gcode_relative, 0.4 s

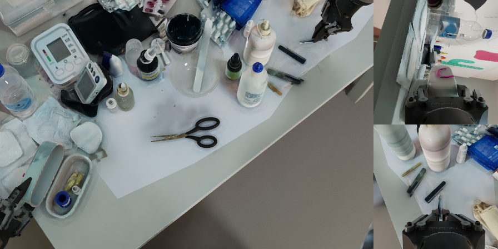R 489 -494 43, 1 36 -93, 96 -27 -9, 8. L 449 220 72, 52 -85 3, 13 12 98, 62. Camera 101 34 1262, 26 -13 -96, -44 -90 0

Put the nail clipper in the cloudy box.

T1 G91 G1 X-15.4 Y11.5 Z31.6 A0.4 B-0.6 C2.2 S0.0
T2 G91 G1 X0.0 Y0.0 Z0.0 A0.0 B0.0 C0.0 S20.5
